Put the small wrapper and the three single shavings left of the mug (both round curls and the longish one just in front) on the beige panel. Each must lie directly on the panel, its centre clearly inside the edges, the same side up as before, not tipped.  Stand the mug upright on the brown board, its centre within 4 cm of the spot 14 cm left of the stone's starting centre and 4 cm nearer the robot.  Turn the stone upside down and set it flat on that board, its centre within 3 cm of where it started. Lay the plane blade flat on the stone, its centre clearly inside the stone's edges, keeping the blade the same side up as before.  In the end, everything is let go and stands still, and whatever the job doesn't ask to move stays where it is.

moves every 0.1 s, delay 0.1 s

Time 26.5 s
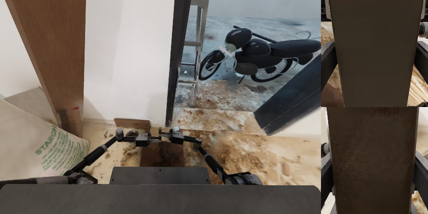C550 R497690340402489514503571570046e582647258 L501697332600501499500429429057e398647265 E500550

hold
hold
hold
R502503499500500498490 L491502499
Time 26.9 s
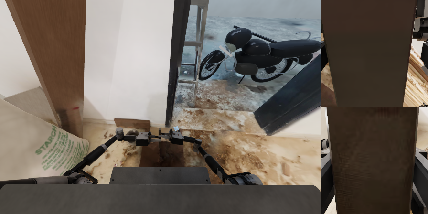C550 R497691340402490514503571570046e582647258 L502695333600501499499430429064e397647265 E500550

R504505499501499497490 L483501499
R504510497503497494490 L474502501497497501500
R503514497505496490490 L468504502495495503500
R501519496507493484490 L465508501492491507487
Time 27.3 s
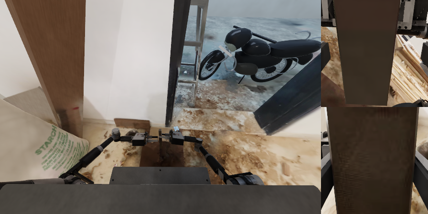C550 R498694339401497511506569573046e584648258 L494696333600502501502427431064e392648261 E500550

R500525495508491480490 L465509502488488510487
R499529495510490476490 L464511501484485513500
R497533495511489473490 L463513503482481515500
R497534494512489473490 L464513500481480515500
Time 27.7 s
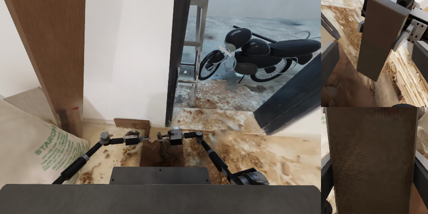C550 R498706337404529499516555582046e589648259 L478700336595522521529417452051e377649246 E500550

R497533493512489473490 L465514501480480516500
R497533493511488473490 L469513499482484515500
R498517498506493485490 L481506498489490509500
R498518498507493485490 L479506501489488510500e510506480
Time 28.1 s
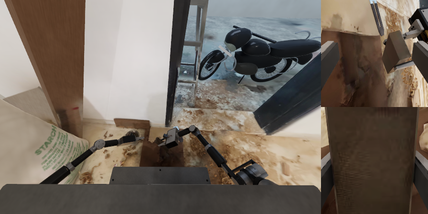C550 R498719334423564491519535592046e590647263 L464705337580549535556418487051e363645236 E500550

R498530496511490475490 L468511503482481514500e528512475
R496532494512488473490 L466511504481479515500
R495530495511488475490 L467510505481479515500
R495530495510489476490 L468509506480479515500
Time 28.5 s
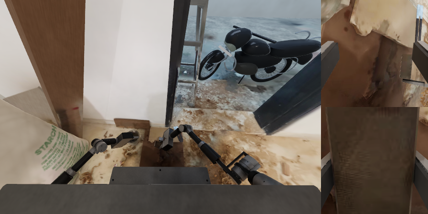C550 R498731332452588493513515598046e585644268 L450710338555574537571435525051e372649230 E500550

R496529497508491480490 L468510505480480514500
R495527497507493484490 L468509507481480515500
R497525497505495489490 L471507507483482514500
R496524497503496494490 L474506507485484512500
